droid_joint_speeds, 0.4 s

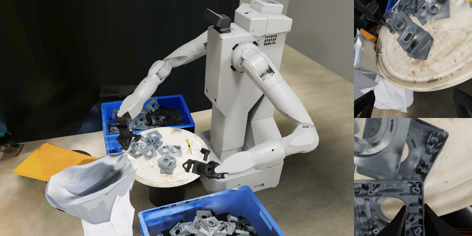R joints -54 -25 79 60 27 13 70, 644 -95 47, -5 5 -100, 64 77 1, 20. L joints -29 53 5 -105 -2 -33 48, 383 319 162, 31 -81 -50, -83 3 -56, 89. Camera 881 1502 1352, -28 -78 -56, -94 34 0

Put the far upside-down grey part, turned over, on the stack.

[-0.04, -0.02, -0.02, 0.06, -0.03, -0.01, 0.07, 0.94, 0.00, 0.00, 0.00, 0.00, 0.00, 0.00, 0.00, 0.01]
